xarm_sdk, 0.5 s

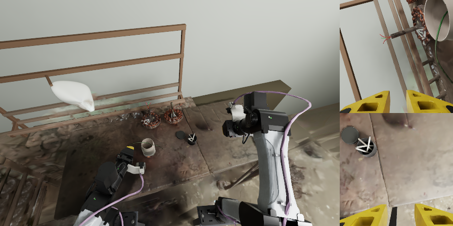R 275 -291 308, 47 1 -88, 1 -100 -1, 23. L 268 161 195, 93 -29 -23, -15 26 -95, 14. Camera -44 -8 817, 65 -4 -76, -7 -100 0
right.set_servo_cartesian([274.8, -290.7, 307.9, -179.7, -27.9, 0.5])
right.set_gripper_position(206)
left.set_servo_cartesian([267.6, 160.6, 195.3, -103.5, 11.5, -110.3])
left.set_gripper_position(129)

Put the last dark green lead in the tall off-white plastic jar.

finish()
